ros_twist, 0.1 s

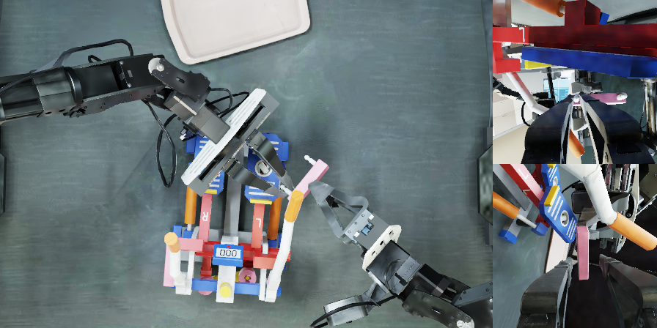R -9 -97 180, 59 72 -37, 23 29 93, 27. L -3 -52 166, -58 -73 -35, 78 -63 2, 5. Camera 3 6 871, 3 -2 -100, 0 -100 2

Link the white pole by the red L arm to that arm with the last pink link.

right_twist: {linear: {x: 0.018, y: 0.019, z: -0.015}, angular: {x: 0.00, y: 0.00, z: 0.00}}
right_gripper: {position: 0.028}
left_twist: {linear: {x: 0.000, y: 0.000, z: 0.000}, angular: {x: 0.00, y: 0.00, z: 0.00}}
left_gripper: {position: 0.000}
